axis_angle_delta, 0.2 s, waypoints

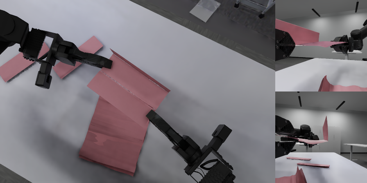R 316 -75 170, 28 96 0, 0 0 -100, 17. L 394 116 170, 21 -98 0, 0 0 -100, 1. Camera 270 -54 748, 15 8 -98, 47 -88 0

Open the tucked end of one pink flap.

right position: -1.0 -0.4 -0.4; rotation: 0.37 -0.15 0.92 0.4; gripper: 0.9
left position: -0.1 0.0 -0.1; rotation: 0.77 -0.09 -0.63 0.4; gripper: 0.0
